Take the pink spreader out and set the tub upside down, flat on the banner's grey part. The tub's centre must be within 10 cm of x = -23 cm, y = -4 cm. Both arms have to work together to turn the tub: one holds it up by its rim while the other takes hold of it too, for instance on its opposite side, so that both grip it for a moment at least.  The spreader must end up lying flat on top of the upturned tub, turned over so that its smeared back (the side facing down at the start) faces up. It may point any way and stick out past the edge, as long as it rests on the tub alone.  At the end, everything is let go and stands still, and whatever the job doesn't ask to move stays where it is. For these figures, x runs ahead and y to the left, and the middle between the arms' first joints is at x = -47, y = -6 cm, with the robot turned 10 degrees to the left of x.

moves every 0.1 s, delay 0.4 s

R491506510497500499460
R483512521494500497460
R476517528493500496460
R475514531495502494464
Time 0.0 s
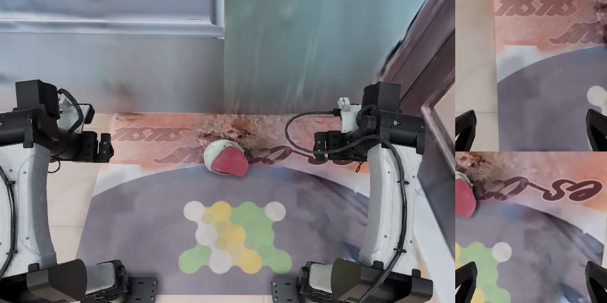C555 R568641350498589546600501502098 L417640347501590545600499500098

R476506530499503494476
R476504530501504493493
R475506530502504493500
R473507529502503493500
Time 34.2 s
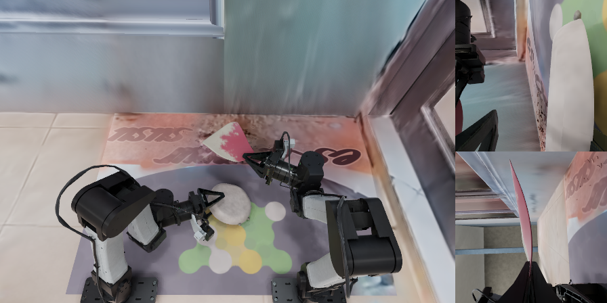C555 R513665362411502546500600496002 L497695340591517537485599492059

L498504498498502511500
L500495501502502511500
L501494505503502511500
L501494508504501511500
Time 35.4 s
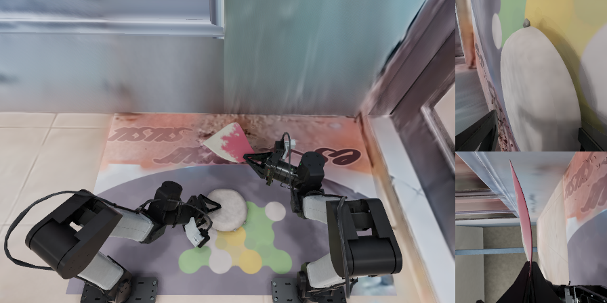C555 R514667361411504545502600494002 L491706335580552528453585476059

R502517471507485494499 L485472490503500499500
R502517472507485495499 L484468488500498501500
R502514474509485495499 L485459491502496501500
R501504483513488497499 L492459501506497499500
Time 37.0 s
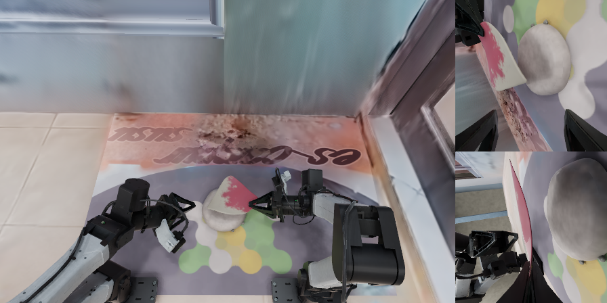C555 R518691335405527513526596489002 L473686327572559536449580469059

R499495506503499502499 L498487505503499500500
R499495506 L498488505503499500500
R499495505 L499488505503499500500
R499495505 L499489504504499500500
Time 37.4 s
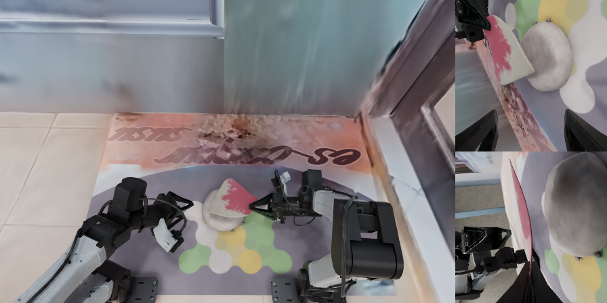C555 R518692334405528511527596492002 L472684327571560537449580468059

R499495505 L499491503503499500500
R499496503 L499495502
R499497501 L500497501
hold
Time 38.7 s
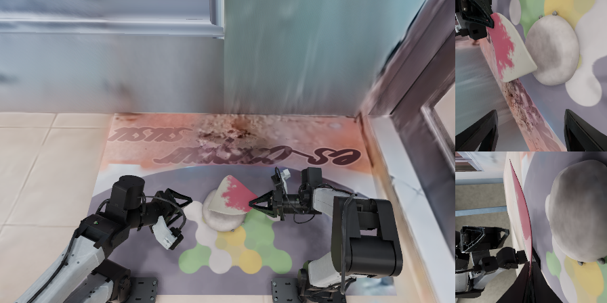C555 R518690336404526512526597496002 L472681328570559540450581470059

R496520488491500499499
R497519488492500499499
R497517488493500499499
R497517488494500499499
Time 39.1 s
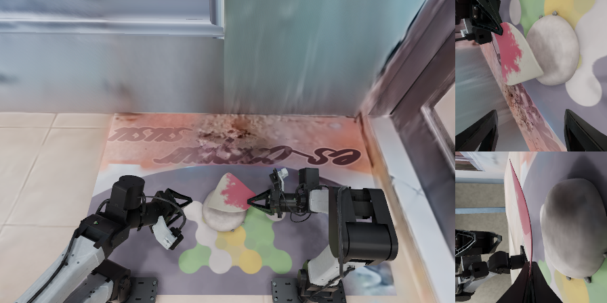C555 R517695339404525513525597501002 L472681328570559541450581470059

R497517488494500499499
R497516488493500499499
R498513488493500499499
R498510488494500499499
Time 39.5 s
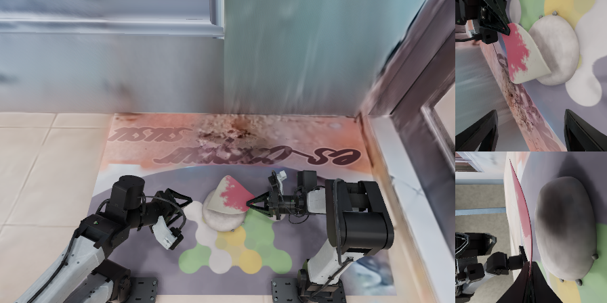C555 R517698339404525513525597499002 L472681328570559541450581470059

R498508488495500499499
R498508489495500499499
R498508489495500499499
R498507488495500499499
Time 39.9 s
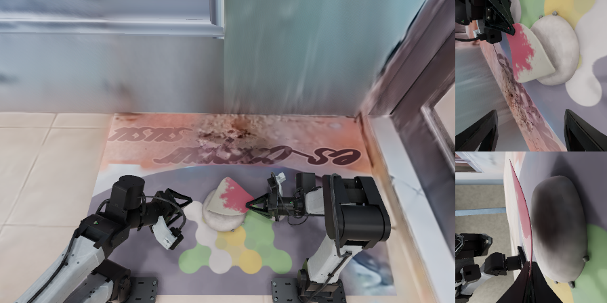C555 R517701339404525513525597498002 L472681328570559541450581470059

R499506491495500499499
R500504496497500499499
R500502499
R500502499
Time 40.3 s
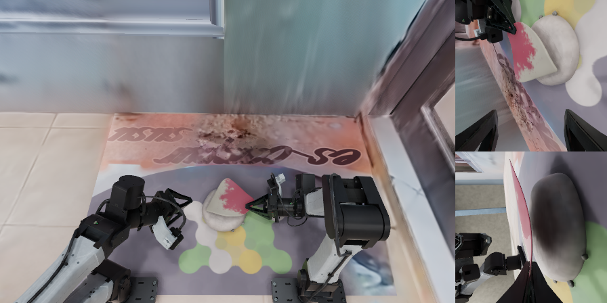C555 R516702338404525512525597497002 L472681328570559541450581470059

hold
hold
hold
hold
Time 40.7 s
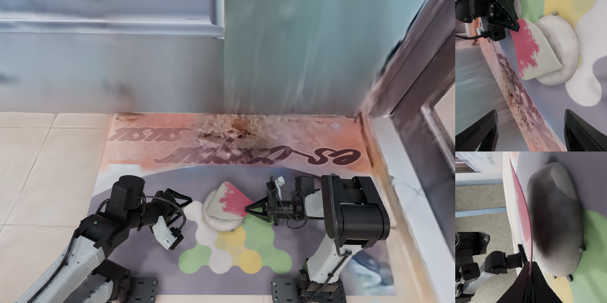C555 R516703337404525512525597494002 L472681328570559541450581470059

hold
R500500500501500500540
R500500500501500500540
R500500500500500500526
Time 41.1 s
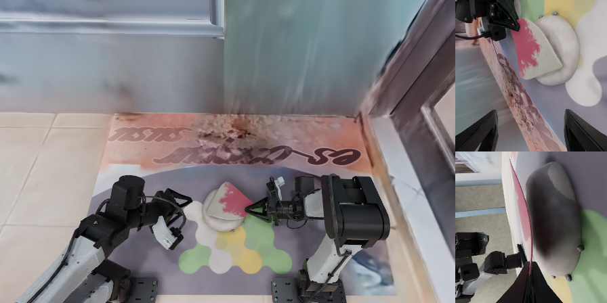C555 R516703336404526512525597493002 L472681328570559541450581470059

hold
hold
hold
hold
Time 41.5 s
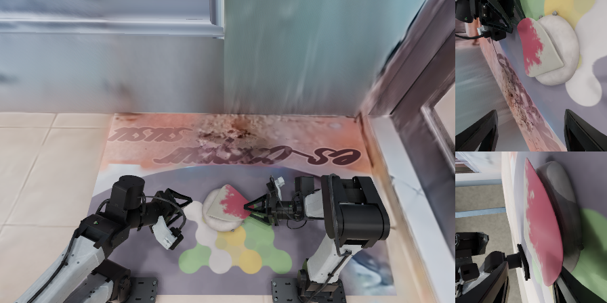C555 R516703336404526511525597493041 L472681328570559541450581470059

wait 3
R512500499
R525500498
R534489506509499499500
R537478516523498499500
R535465517529497496500
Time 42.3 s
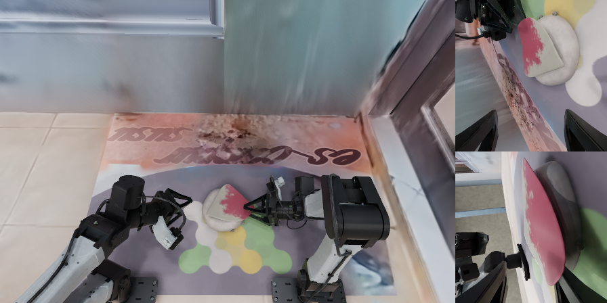C555 R516704335404526510525596490044 L472681328570559541450581470059

R534457513527496494500
R532451510524495492500
R533448510523496490500
R524466508521496491500
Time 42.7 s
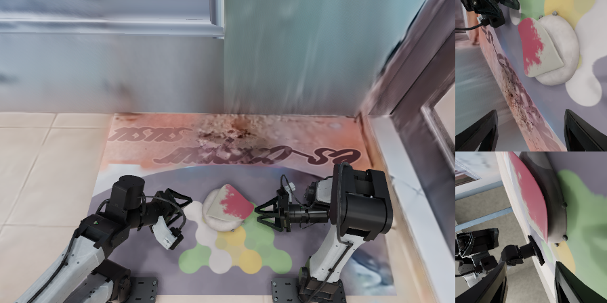C555 R525699332404525508522593472044 L472681328570559541450581470059

R514485505517497493500
R507496502511497495500
R506496503507499497500
R505496504506500497500
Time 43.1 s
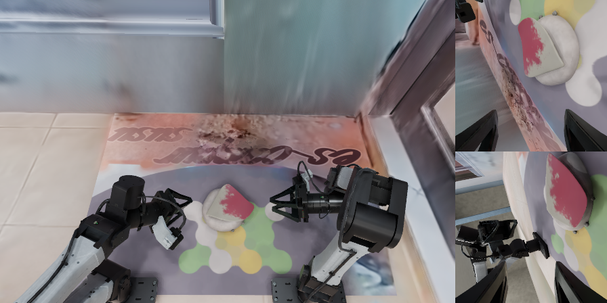C555 R533684333404527509525595480044 L472681328570559541450581470059

R505495504505500498500
R504495504505500498500
R503496503503500499500
R501498501
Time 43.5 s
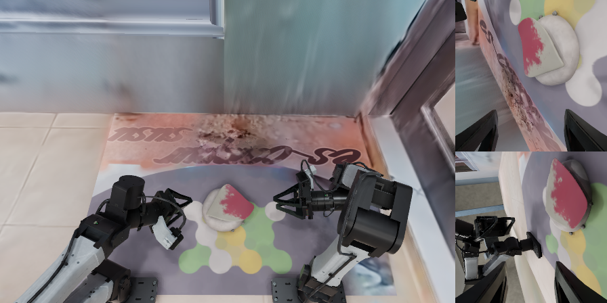C555 R536682333405530509530595490044 L472681328570559541450581470059

hold
hold
hold
hold
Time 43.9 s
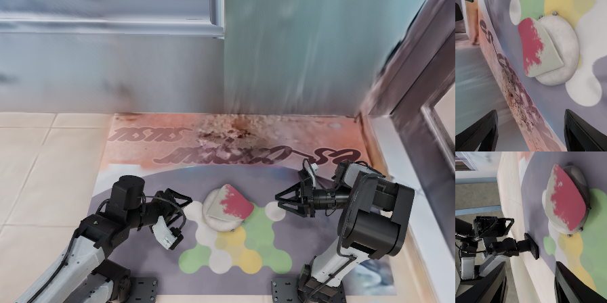C555 R537681334406532510531595494044 L472681328570559541450581470059

hold
hold
hold
hold
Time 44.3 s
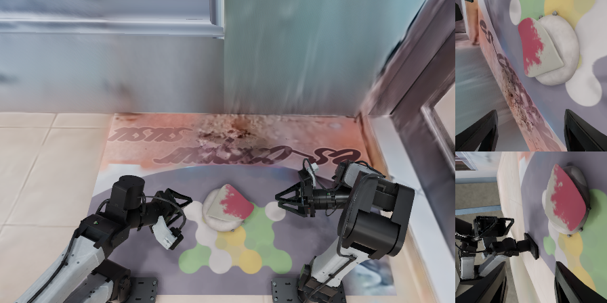C555 R537681334406532510531595494044 L472681328570559541450581470059

hold
hold
hold
hold
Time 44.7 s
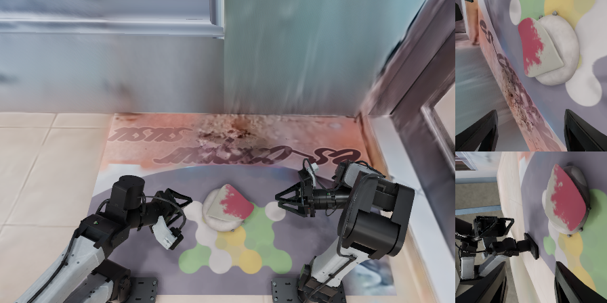C555 R537681334406532510531595494044 L472681328570559541450581470059

hold
hold
hold
hold
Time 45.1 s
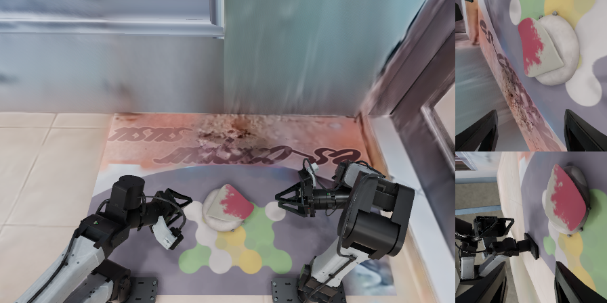C555 R537681334406532510531595494044 L472681328570559541450581470059

done
